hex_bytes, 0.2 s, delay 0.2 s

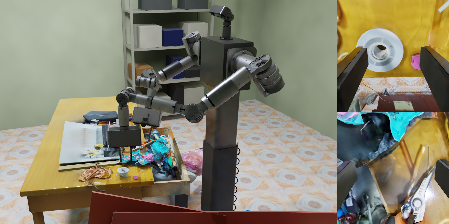R -135 765 1694, -18 88 -43, -97 -10 21, 61. L -201 770 1462, 1 100 0, 99 -1 15, 40. Camera 855, 0 34 94, 100 0 0

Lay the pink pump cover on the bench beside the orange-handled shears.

48E78373281F7627303DF8008008008008008007F8
